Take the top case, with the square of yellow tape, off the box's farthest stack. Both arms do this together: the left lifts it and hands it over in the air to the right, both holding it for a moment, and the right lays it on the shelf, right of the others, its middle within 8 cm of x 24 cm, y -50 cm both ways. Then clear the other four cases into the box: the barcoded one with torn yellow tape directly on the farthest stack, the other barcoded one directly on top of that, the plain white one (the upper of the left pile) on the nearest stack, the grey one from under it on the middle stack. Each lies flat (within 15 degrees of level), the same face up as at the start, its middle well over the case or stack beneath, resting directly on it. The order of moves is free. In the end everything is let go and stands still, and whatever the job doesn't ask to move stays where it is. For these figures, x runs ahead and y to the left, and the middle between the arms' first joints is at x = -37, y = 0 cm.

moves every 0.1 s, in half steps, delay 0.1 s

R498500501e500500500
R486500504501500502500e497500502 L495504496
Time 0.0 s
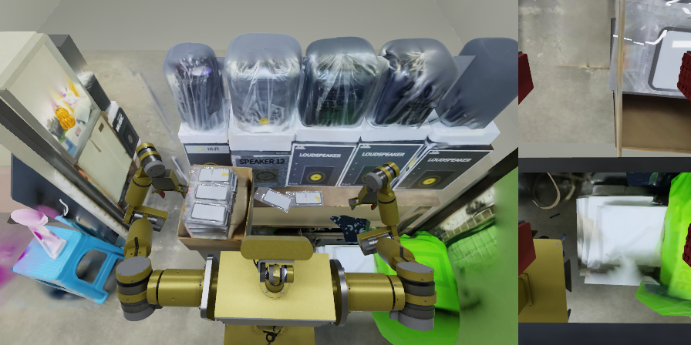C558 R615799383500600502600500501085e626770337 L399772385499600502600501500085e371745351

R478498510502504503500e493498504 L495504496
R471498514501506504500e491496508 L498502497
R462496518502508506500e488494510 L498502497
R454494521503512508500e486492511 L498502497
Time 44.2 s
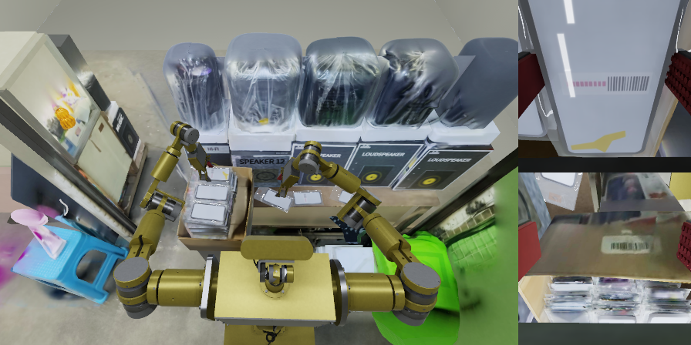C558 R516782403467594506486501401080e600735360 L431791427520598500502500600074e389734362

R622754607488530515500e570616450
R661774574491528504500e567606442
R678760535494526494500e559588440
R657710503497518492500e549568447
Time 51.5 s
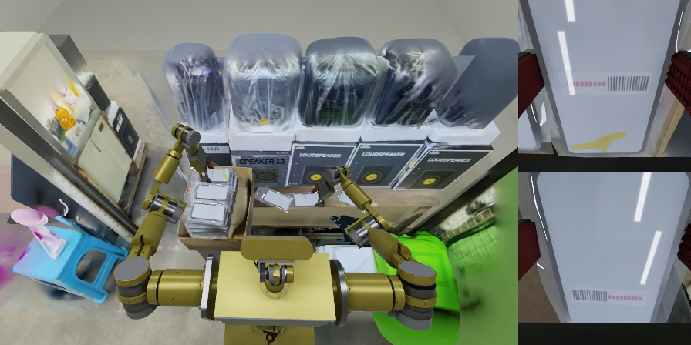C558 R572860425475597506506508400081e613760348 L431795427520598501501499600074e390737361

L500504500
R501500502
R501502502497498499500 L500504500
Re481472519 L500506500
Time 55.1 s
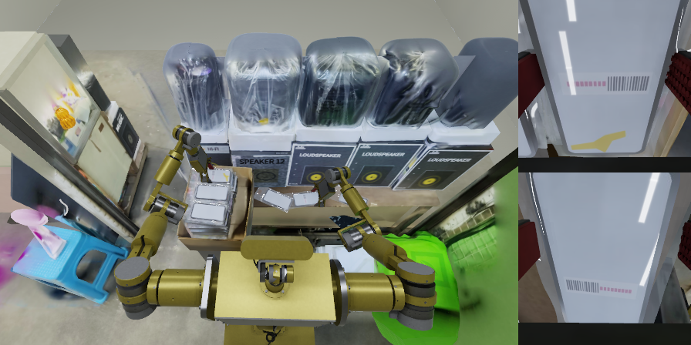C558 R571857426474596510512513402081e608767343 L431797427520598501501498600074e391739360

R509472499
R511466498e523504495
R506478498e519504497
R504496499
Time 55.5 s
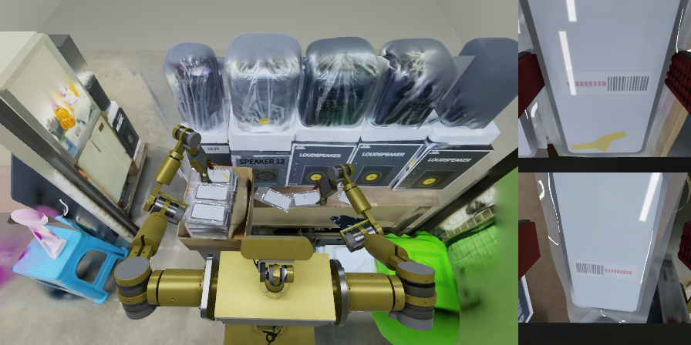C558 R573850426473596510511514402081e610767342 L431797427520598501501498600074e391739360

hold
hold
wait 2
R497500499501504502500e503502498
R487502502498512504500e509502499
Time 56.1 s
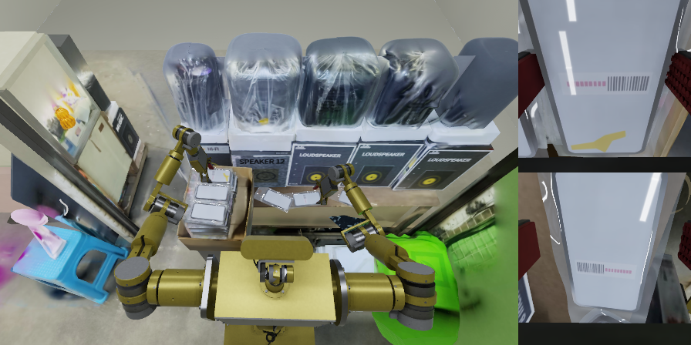C558 R573850426473596511511514402081e611767342 L431797427520598501501498600074e391739360

R477506501493522507500e512496504
R469510496492530510500e518496505
R465512494489534512500e523496502
R465516487486536511500e522492507
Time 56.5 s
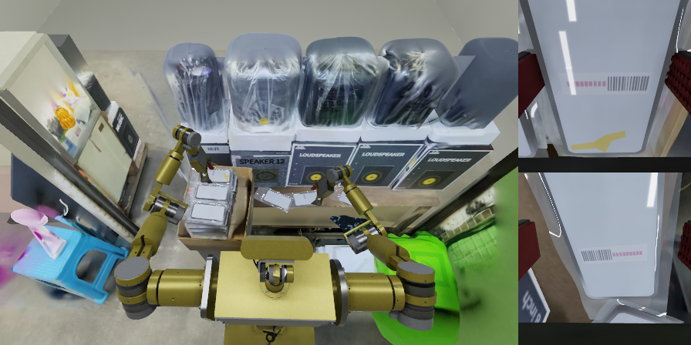C558 R567852425469594511491509401081e614767343 L431797427520598501501498600074e391739360

R470518484483536511500e520492506
R475518483484532508500e518492505
R482516483487526506500e514494503
R489510490493516504500e510498501
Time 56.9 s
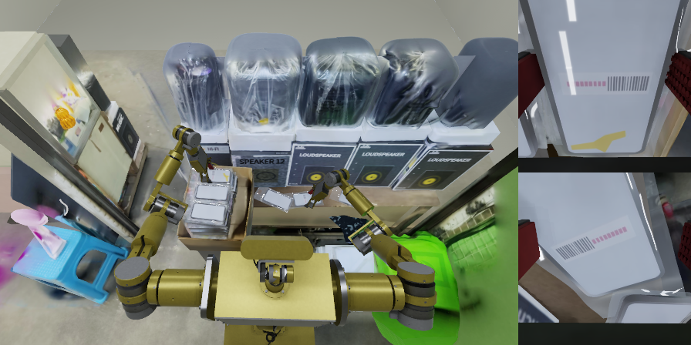C558 R560856422464593509465496406081e618766343 L431797427520598501501498600074e391739360

R498506497497506502500e503498501
hold
hold
hold
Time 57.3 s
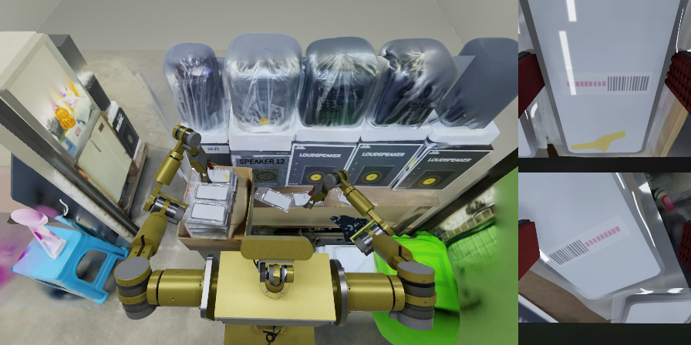C558 R560856421464593509461493408081e619765344 L431797427520598501501498600074e391739360

hold
R497506499
R492514498499500498500
R494512494
R500506493
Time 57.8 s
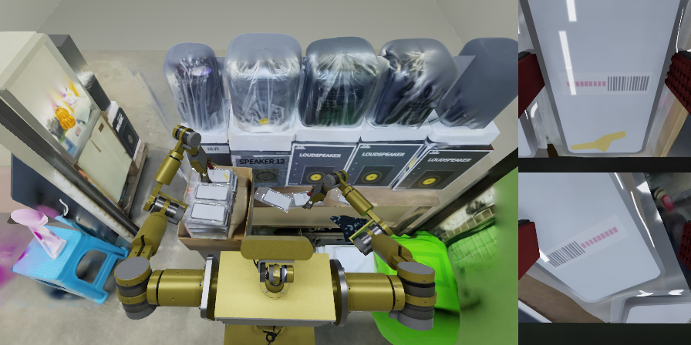C558 R558858421464593508461493408082e618766343 L431797427520598501501498600074e391739360

R506504487
R507504481
R507504478
R506504487
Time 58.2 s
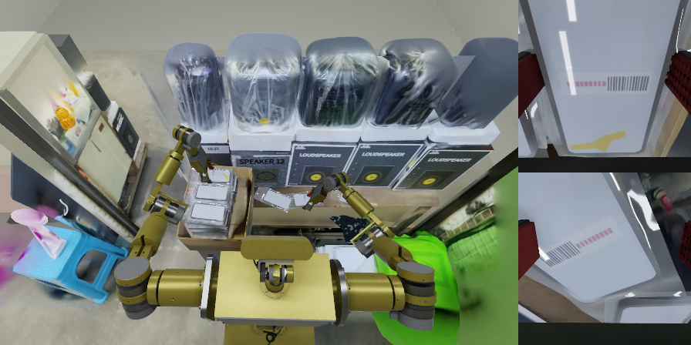C558 R558858419463593509461494408082e620767342 L431797427520598501501498600074e391739360

R504502488
R506500487
R507502486
R506502487
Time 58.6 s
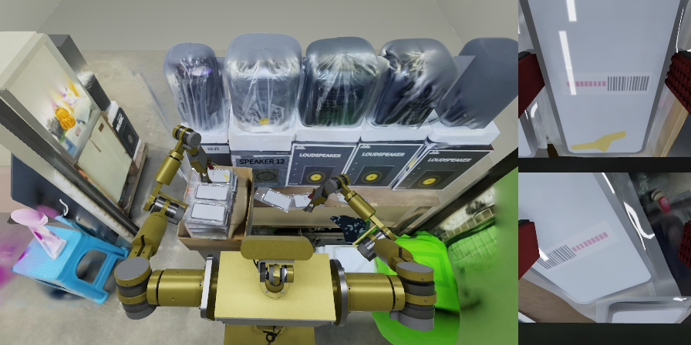C558 R559858417463593509461494408082e622769339 L431797427520598501501498600074e391739360

R506502487
R503500491
R501500494
R502494499
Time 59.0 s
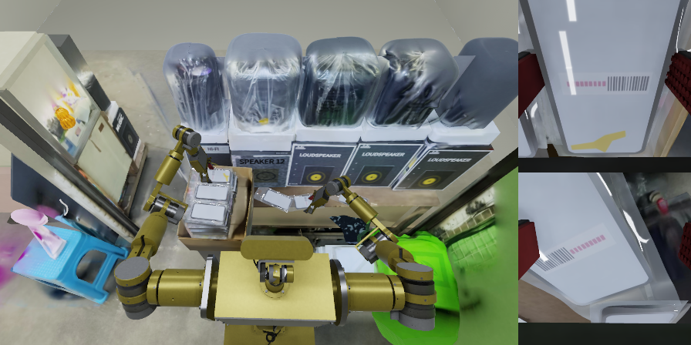C558 R560858415463593509461494408082e624771337 L431797427520598501501498600074e391739360

R500486500
R500476500
R500470500
R501482502
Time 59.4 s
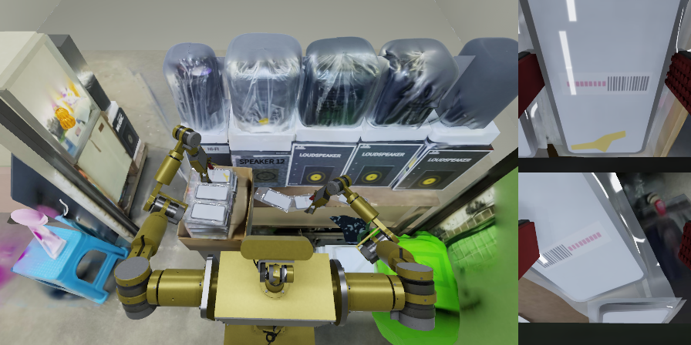C558 R561855413464593508461493408082e625771337 L431797427520598501501498600074e391739360

R499496503
hold
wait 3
R503500501503496498500e499502498
R509502506507486493500e493506497
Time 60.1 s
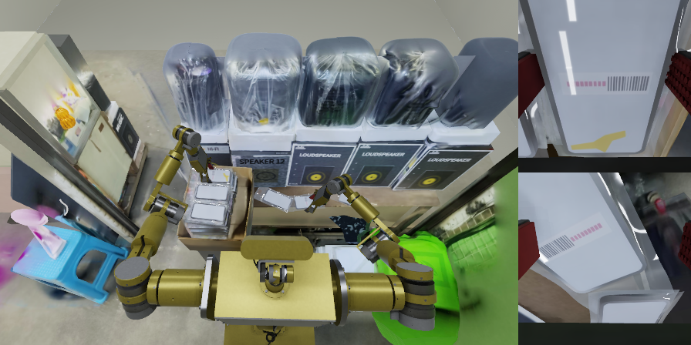C558 R561854414464593509461494408082e625770337 L431797427520598501501498600074e391739360

R515504512514474489500e484506498
R518504517518466484500e480510494
R523504516520460480500e475510495
R521500517519460481500e475510495
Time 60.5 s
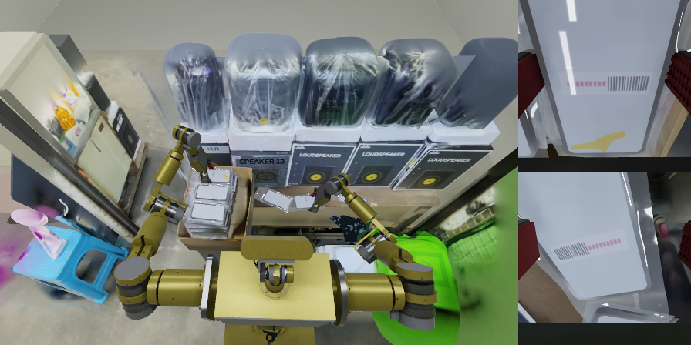C558 R565854417472595512482508402082e622772337 L431797427520598501501498600074e391739360

R521500515514464481500e476508496
R518498512511472483500e479506497
R510500508508484490500e488506496
R503500501503494498500e498504497
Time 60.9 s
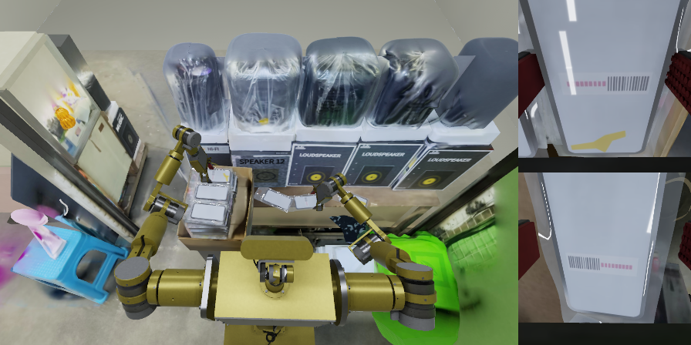C558 R569854420481597516508518402082e617773337 L431797427520598501501498600074e391739360

hold
hold
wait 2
R501510502e496496505
R501528504496500498500e490492511
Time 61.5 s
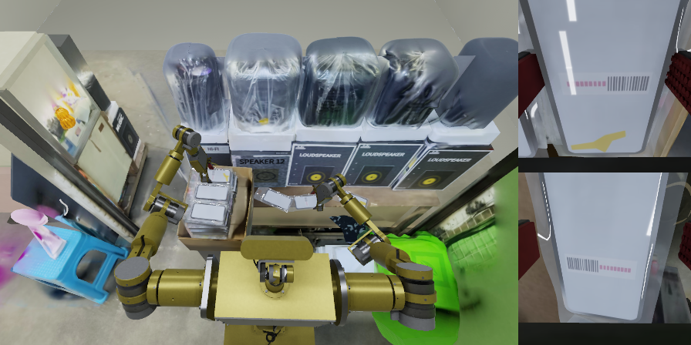C558 R569854420481597517510519402082e617774336 L431797427520598501501498600074e391739360

R502530503e487490513
R499512503e493496507
hold
hold
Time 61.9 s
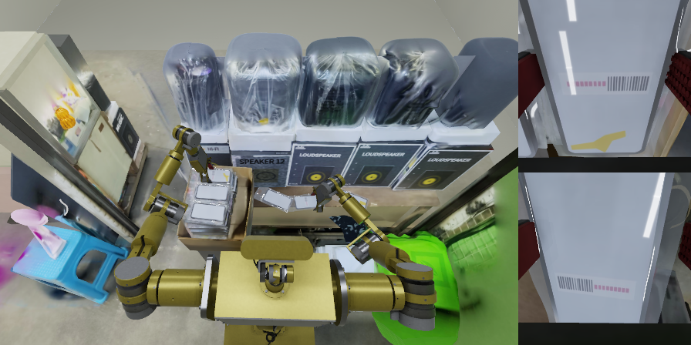C558 R570859420482597515509517402082e616773337 L431797427520598501501498600074e391739360

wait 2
R499502503498498501500
R499504506
R500504507496500501500
R499504506
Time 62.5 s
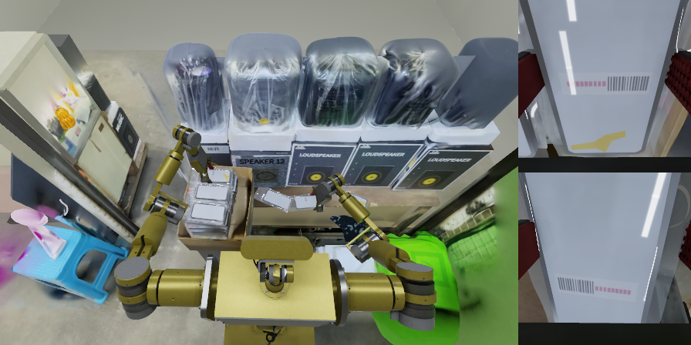C558 R570860420482597513511515402082e615772338 L431797427520598501501498600074e391739360

R499502506
R498502504
R499500506497498499500
R499500506
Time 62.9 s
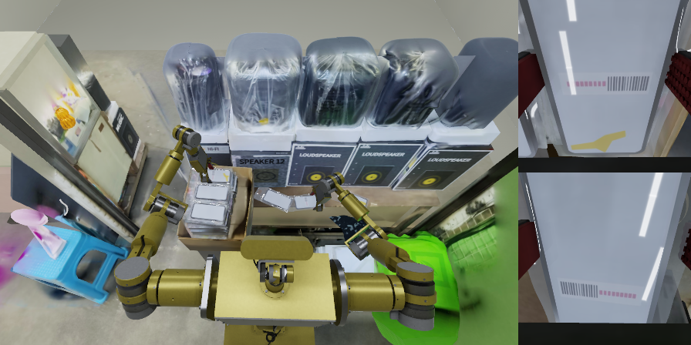C558 R570860421482598512511514402082e614770340 L431797427520598501501498600074e391739360

R497498507
hold
R499500503498500501500
R501500504496500501500
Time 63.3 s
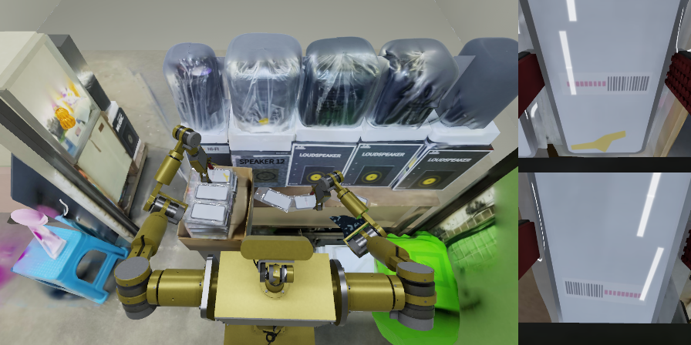C558 R570860422482598511511513401082e613768342 L431797427520598501501498600074e391739360

R499500506
R499500506497500499500
R499500503494498499500
R498500504494498499500
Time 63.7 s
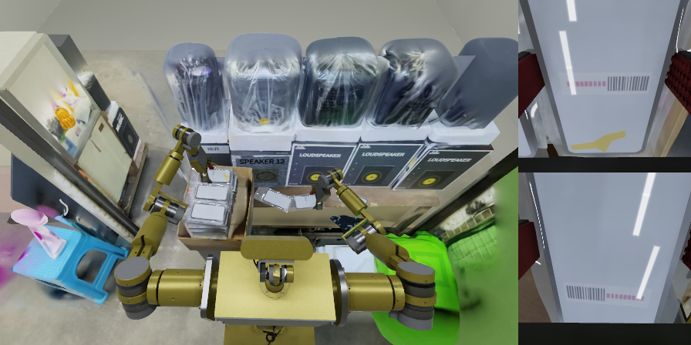C558 R570861423482598508512510401082e611765345 L431797427520598501501498600074e391739360

R498500504494498499500
hold
R498498504496500501500
Re496482512
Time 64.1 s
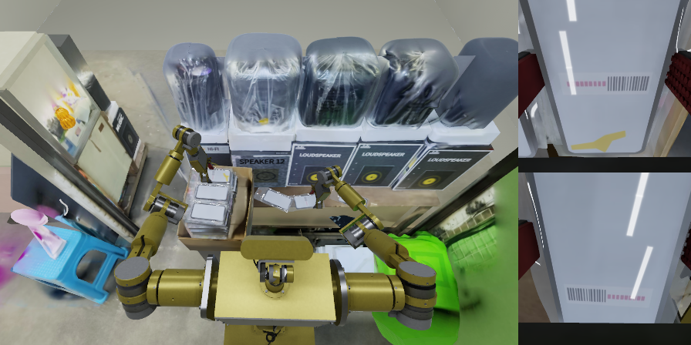C558 R570861423483598504513506401082e608760349 L431797427520598501501498600074e391739360

R498498504
hold
hold
hold
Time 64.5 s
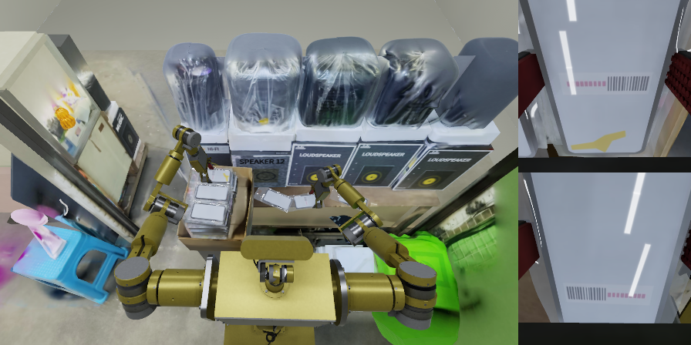C558 R569861424482598503513505401082e607757350 L431797427520598501501498600074e391739360

hold
R500498500500500500482 L500500500500500500514
R500500500500500500482 L500500500500500500510
R500500500500500500486 L500500500500500500508
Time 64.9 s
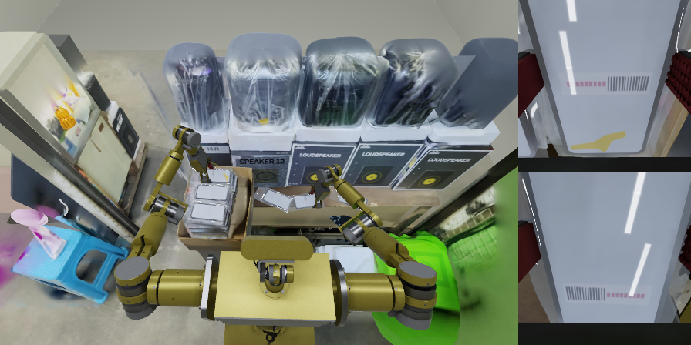C558 R569861424482598503513505401079e607757350 L431797427520598501501498600077e391739360

R500500500500500500487 L500500500500500500505
R500500500500500500487
R500500500500500500487
hold
L500494500
L500490500
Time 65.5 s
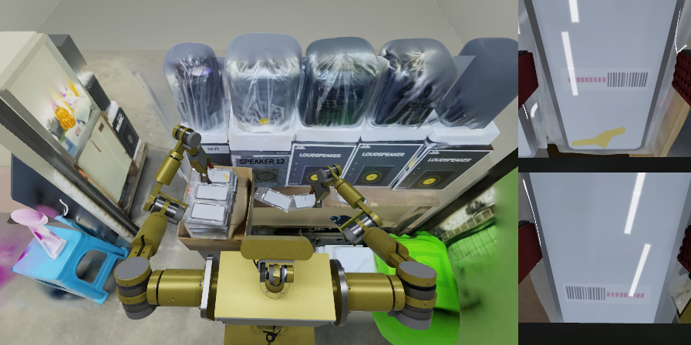C558 R569861424482598503513505401078e607757350 L431797427520598501501499600081e391739361

R500488500 L500480500
R500476500 L500472500
R498456497 L508454497
R495440492 L516440495
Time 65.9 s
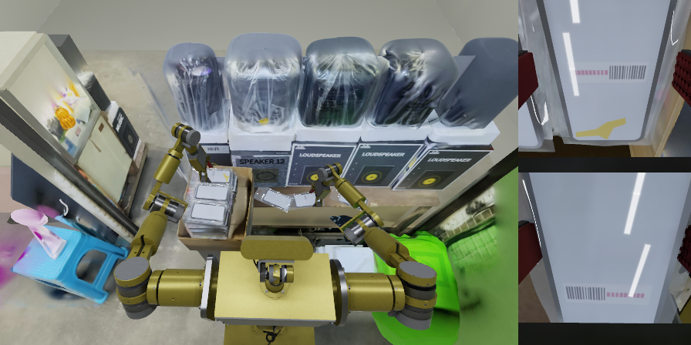C558 R569857424482598503513505401078e608758350 L431792427519598501501499600081e392737361

R495464496 L513462498
R500492500 L506488501
hold
hold
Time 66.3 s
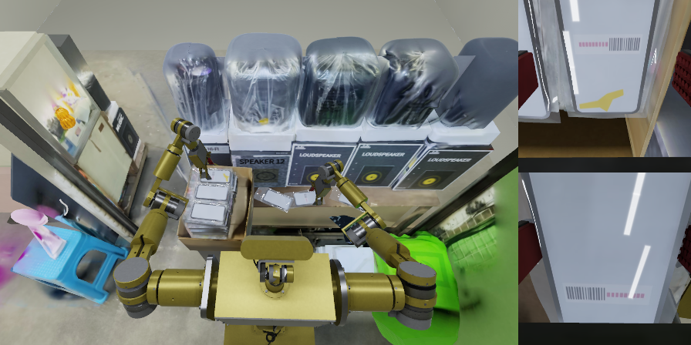C558 R568850423482598503513505401078e610759349 L433786427519598501501498600081e393733363

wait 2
L511498498e506502501
L541496490501500502500e518506502
L580492479505502504500e535512503
L616488465508504505500e552516502
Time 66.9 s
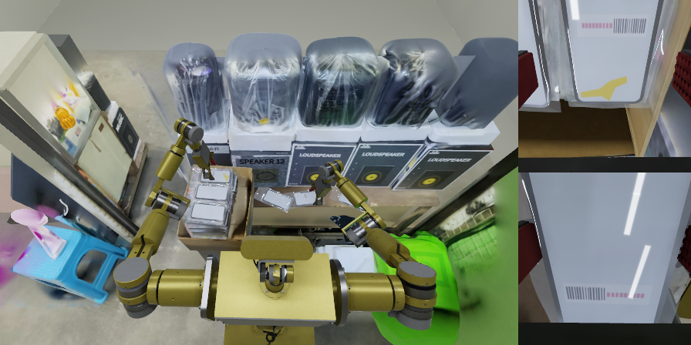C558 R568850423482598503513505401078e610759349 L439785425519598502501498600081e396734363

L644484449508504502500e565518501
L657478433511504498500e572518496
L662470419511506495500e575518494
L655468408510506493500e576514491
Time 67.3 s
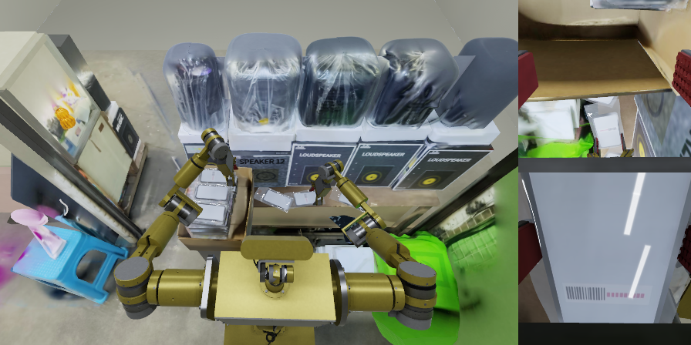C558 R568850423482598503513505401078e610759349 L469780413519598508502491600081e409737362

L639466405511506491500e569512489
L614468411508506490500e559510488
L585472428505506492500e546506489
L552482455503504493500e527504494
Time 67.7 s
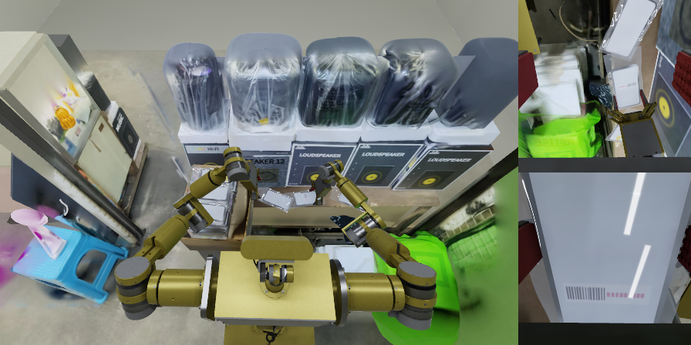C558 R568850423482598503513505401078e610759349 L496774395525596513504485599081e422739360

L520494482e508504497
L504500495e493496504
Le488490508
Le488490508
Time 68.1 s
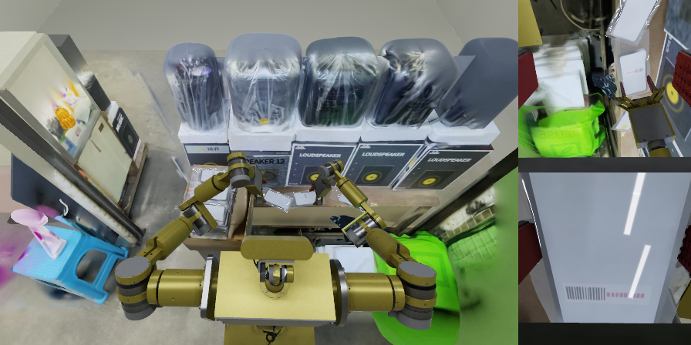C558 R568850423482598503513505401078e610759349 L500772391527595514505484599081e427741359

Le488490508
R491492501e500500500
R467468505501504502490e493494504
R439438506501506504490e486484511
R411408503500508507490e477470520
R392384496500508507490e473460525
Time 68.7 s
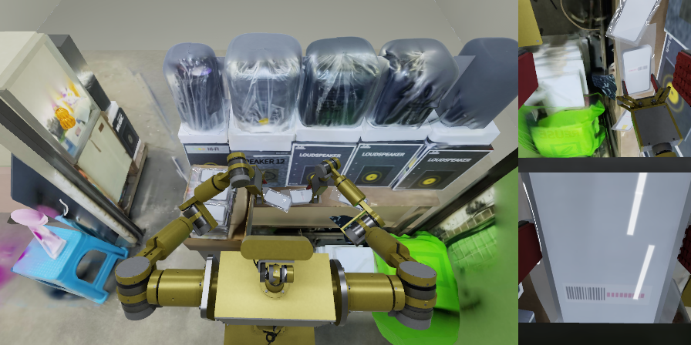C558 R560842423480598503508505400078e608756351 L500772391527595514505484599081e427741359

R381368487500508507490e465452527
R379358472499508506490e460446526
R383354457498506504490e459440525
R394358443498506501490e459438522
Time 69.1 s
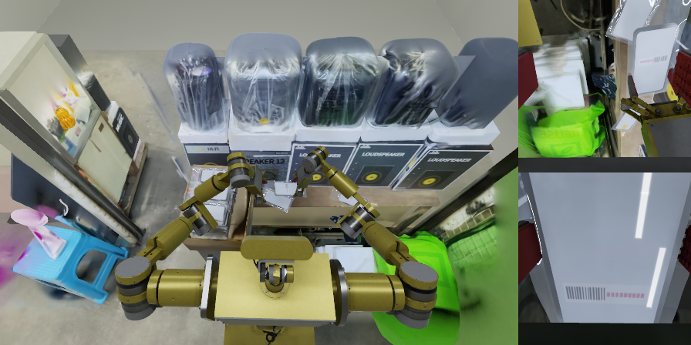C558 R535814418476597503500503400078e601746356 L500772391527595514505484599081e427741359

R409368430501506497490e462440518
R425382425502504496490e462442515
R441398424503502493490e464444511
R457416430503502491490e467448507
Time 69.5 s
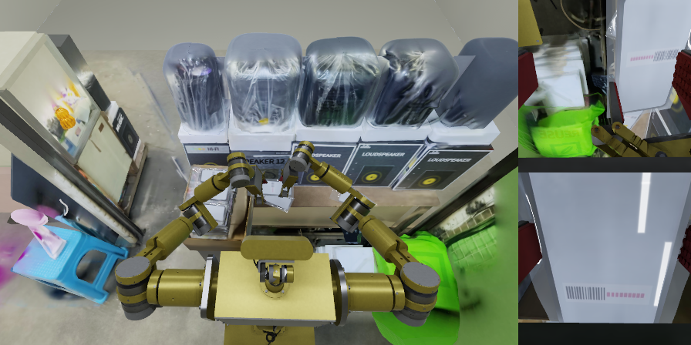C558 R517788403478598504495503400078e593734360 L500772391527595514505484599081e427741359

R472434442505502492490e472456504
R483454456504502495490e481470503
R491474475e488480500
R496490491e493490500
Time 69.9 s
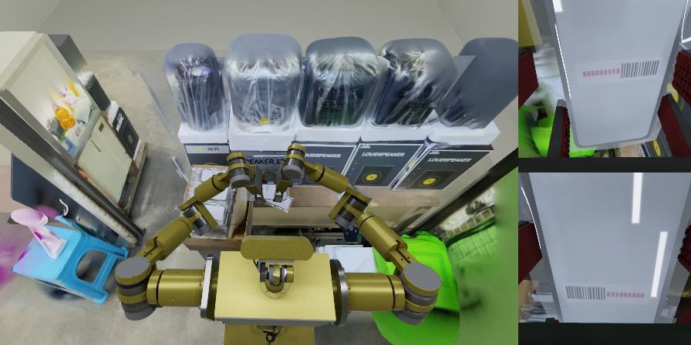C558 R512776392483598506493505400078e588726361 L500772391527595514505484599081e427741359

hold
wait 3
L501502502
L503504505
L502504506498500501500
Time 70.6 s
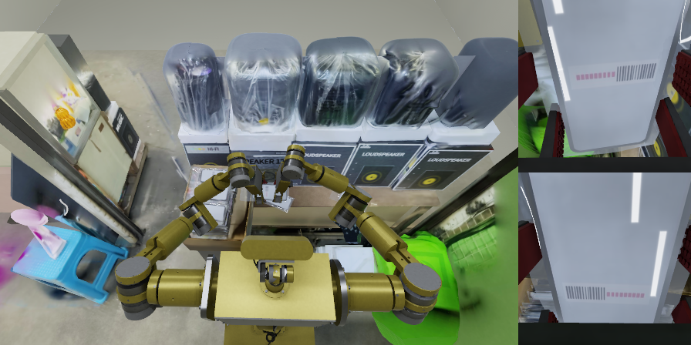C558 R512775392483598507493505400078e587725361 L500772391527595514505484599081e427741359

L502502506
L502502506
L501502504497502499500
L501502504
